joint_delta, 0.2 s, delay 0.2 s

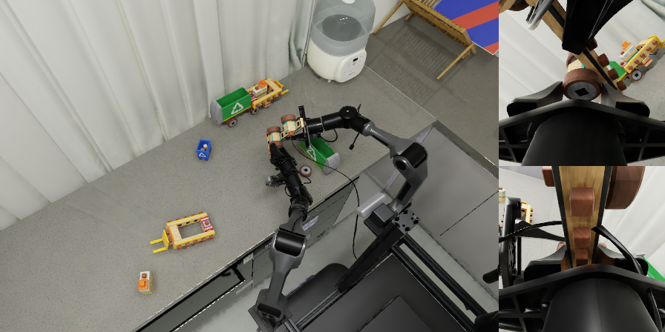R joints 5 96 -80 81 56 65, 415 -77 270, 51 83 -23, 84 -41 36, 31. L joints -55 110 -67 -50 -58 -93, 411 -30 218, 97 -18 13, -3 -67 -74, 51. Camera -135 486 1302, 43 -30 -85, -58 -81 0

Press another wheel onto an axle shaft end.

R514505507487529509469 L505487489506508466459
